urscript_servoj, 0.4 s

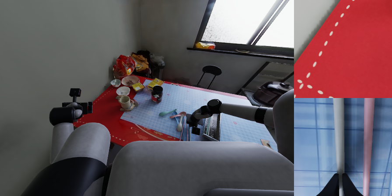R joints -34 64 -61 -99 -61 -35 -47, 386 -263 15, 1 0 -100, 28 96 0, 3. L joints 28 28 51 -147 21 74 -16, 410 468 200, 70 33 -63, 25 -94 -22, 89. Torso joints 650. Base. Camera 61 59 627, 71 1 -71, 1 -100 0
servoj([-0.6019, 1.1151, -1.0561, -1.7284, -1.0583, -0.6186, -0.8161]) # right
rq_move(247) # right
servoj([0.4957, 0.4915, 0.8822, -2.5584, 0.3645, 1.2841, -0.2753]) # left
rq_move(2) # left
set_torso([0.650])
set_base([0.000, 0.000, 0.0000])

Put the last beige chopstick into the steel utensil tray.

servoj([-0.6286, 1.1472, -1.0640, -1.7778, -1.0193, -0.6186, -0.8268]) # right
rq_move(255) # right
set_base([0.000, 0.000, -0.0003])
